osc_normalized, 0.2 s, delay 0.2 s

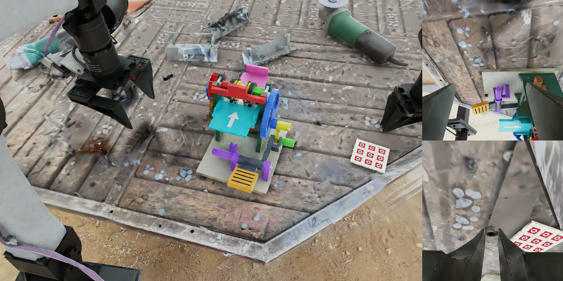R 414 -291 24, 0 1 -100, -99 -12 0, 15. L 310 245 143, 0 0 -100, 97 -24 1, 85. Camera -82 1 558, 61 15 -78, 15 -99 -8

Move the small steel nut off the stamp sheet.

[0.002, -0.003, -0.004, -0.001, -0.004, -0.001, 1.00, 0.000, 0.000, 0.000, 0.000, 0.000, 0.000, -0.95]
